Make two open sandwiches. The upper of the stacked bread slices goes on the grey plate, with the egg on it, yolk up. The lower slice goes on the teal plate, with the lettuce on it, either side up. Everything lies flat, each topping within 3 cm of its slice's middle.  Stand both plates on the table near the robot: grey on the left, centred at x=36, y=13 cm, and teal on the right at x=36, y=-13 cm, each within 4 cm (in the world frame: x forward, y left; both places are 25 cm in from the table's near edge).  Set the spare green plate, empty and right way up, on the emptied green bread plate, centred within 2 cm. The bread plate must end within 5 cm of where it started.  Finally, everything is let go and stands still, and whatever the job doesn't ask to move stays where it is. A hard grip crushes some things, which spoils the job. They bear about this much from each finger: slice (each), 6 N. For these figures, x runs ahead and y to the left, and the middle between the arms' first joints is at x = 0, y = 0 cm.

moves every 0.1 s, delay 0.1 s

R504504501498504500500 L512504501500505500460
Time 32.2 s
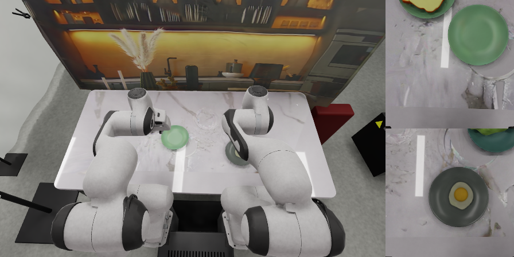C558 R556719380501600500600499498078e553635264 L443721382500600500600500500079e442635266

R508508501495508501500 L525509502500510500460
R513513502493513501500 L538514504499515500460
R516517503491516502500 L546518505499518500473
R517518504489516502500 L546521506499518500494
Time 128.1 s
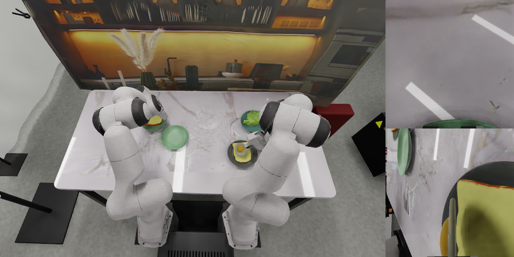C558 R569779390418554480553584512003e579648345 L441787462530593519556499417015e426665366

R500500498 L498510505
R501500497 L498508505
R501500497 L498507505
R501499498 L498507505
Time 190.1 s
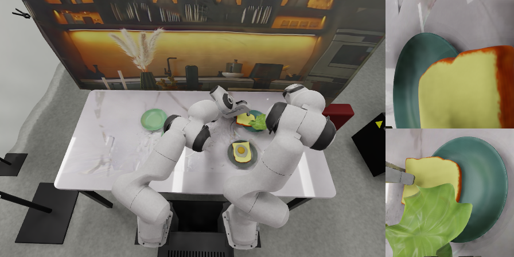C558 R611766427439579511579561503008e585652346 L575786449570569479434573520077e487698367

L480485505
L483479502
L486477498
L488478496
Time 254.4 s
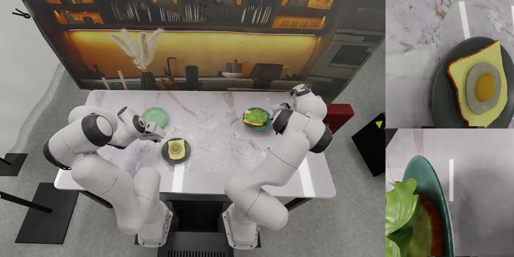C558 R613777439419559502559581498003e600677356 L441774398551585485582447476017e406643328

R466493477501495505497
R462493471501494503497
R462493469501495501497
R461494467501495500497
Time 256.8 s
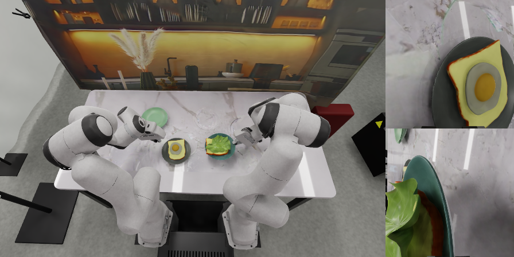C558 R551776393419555480554583511003e576645342 L441774398551585485582447476017e406643328

R498516500505499490497
R498517501505499489497
R498515502505499489497
R498513503505499490497
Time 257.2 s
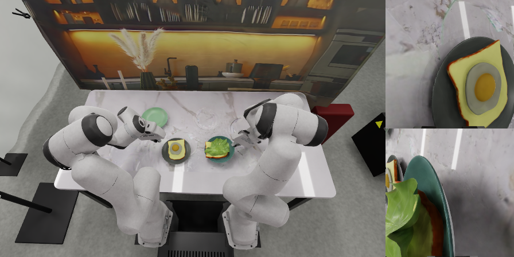C558 R551781392425564482563577513003e574645343 L441774398551585485582447476017e406643328

R498511503504499490497
R499510503504499490497
R499509503504500490497
R498508503504500490497
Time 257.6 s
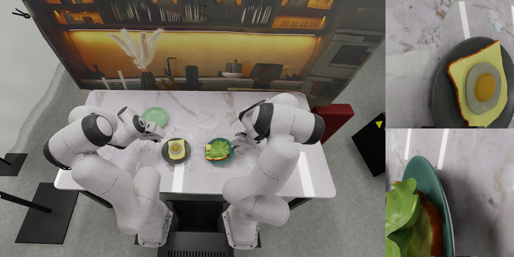C558 R551785392433572483570569517003e572645343 L441774398551585485582447476017e406643328

R498508503503500490497
R498509502503500490497
R498510502502500490497
R498511502502500491497
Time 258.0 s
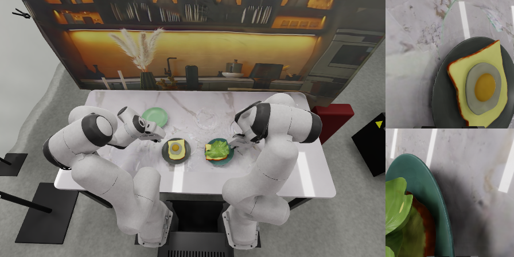C558 R551787393440579486576562519004e570644344 L441774398551585485582447476017e406643328

R498509502502500493496
R498510502501500494496
R498511503501500495496
R498510503501500495496
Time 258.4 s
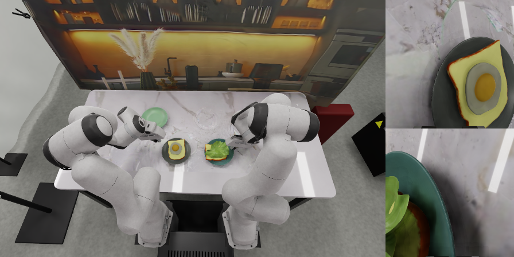C558 R551789393445583487580556520005e568644344 L441774398551585485582447476017e406643328

R498509503500500497496
R497508503
R498508503
R498508503
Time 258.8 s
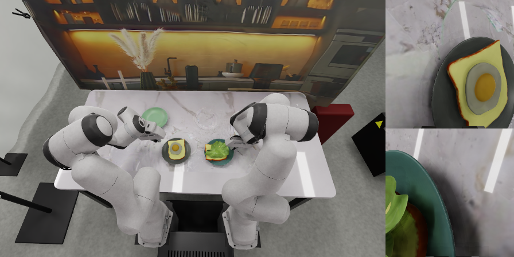C558 R551790392447584487582554520005e567644344 L441774398551585485582447476017e406643328

R498508503
R498507503
R498505503
R499503504
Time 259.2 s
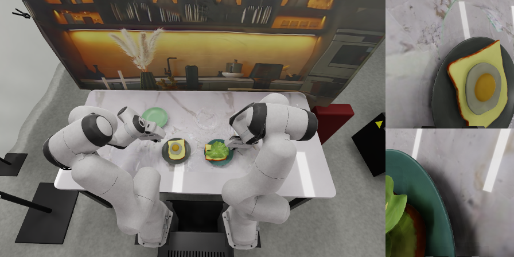C558 R551791392448585487582553520005e567645345 L441774398551585485582447476017e406643328

R500502504
R501501504
R501500503
R501499502
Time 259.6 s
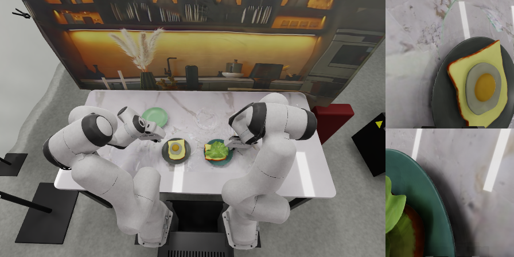C558 R550792393448584487582553520005e567646346 L441774398551585485582447476017e406643328

hold
hold
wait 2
R501499500500501500514
R501499500500501500513
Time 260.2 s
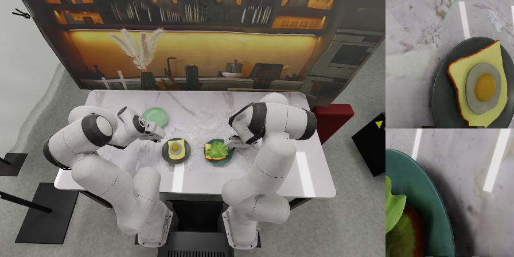C558 R550792393448585487582553520005e567646346 L441774398551585485582447476017e406643328

R501499500500500500512
hold
hold
hold
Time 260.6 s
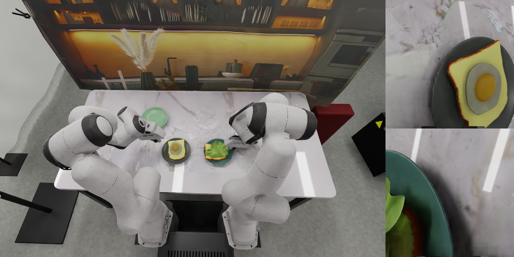C558 R551792393448585487582553520016e568646346 L441774398551585485582447476017e406643328

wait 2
R504492500
R508485501
R511472502
R513460502
R512455501
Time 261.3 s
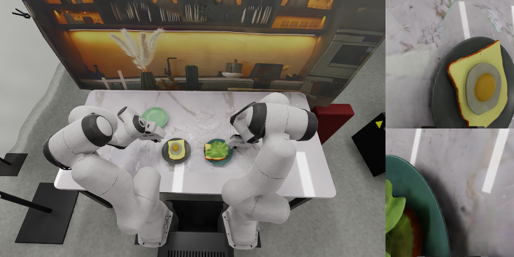C558 R553789395448585488582553520016e567644344 L441774398551585485582447476017e406643328

R511455499
R508463495
R506471492
R504482489
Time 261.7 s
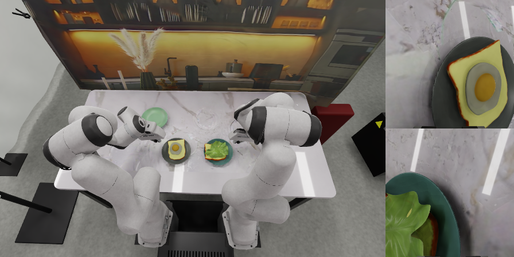C558 R556778398448585489582553520016e565639337 L441774398551585485582447476017e406643328

R503489488
R503494488
R502496488
R502496489
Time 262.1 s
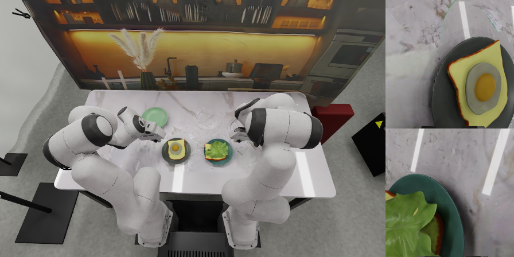C558 R556776397448585489582553520016e564638334 L441774398551585485582447476017e406643328

R502495490
R502495492
R502496494
R501497497
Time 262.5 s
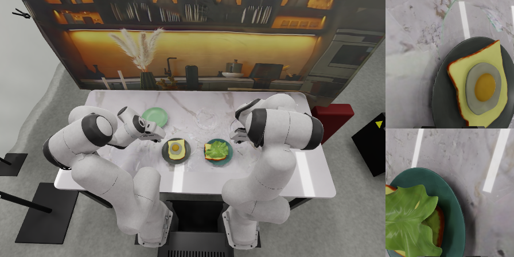C558 R556775395448585487582553520016e564637333 L441774398551585485582447476017e406643328

hold
hold
hold
R499501501
